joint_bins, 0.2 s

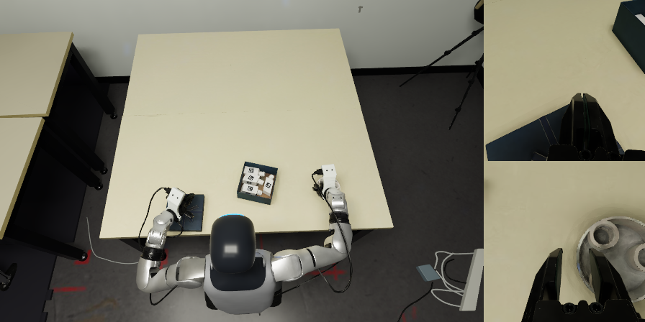R joints -34 -71 16 23 62 46 20, 338 -334 64, 63 8 -77, 10 -99 -2, 24. L joints -3 58 16 -27 -49 40 -23, 298 176 104, 74 -51 -44, -56 -83 1, 0. Camera -108 -12 1171, 46 -1 -89, -4 -100 -1

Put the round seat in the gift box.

124 139 136 144 116 115 136 72 128 128 128 128 128 128 128 0
